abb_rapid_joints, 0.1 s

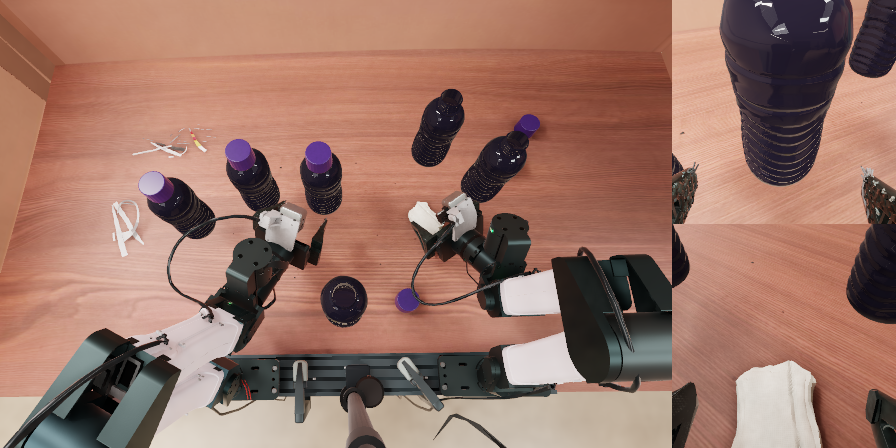R joints 2 97 10 55 -28 -17, 313 -166 51, 75 48 -46, 54 -84 1, 91. L joints -27 79 8 50 0 0, 297 102 107, 83 -42 -36, -45 -89 1, 91. Camera 58 28 787, 31 1 -95, -2 -100 -2
T_ROB_R: MoveAbsJ [1.9,96.7,10.1,55.3,-27.6,-16.6], vmax, fine, tool0;
T_ROB_R: g_MoveTo 90.9;
T_ROB_L: MoveAbsJ [-26.8,78.8,7.8,49.9,0.2,0.4], vmax, fine, tool0;
T_ROB_L: g_MoveTo 91.0;

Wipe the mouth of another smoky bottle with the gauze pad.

T_ROB_R: MoveAbsJ [2.3,97.3,9.6,55.0,-27.4,-16.4], vmax, fine, tool0;
T_ROB_R: g_MoveTo 91.1;
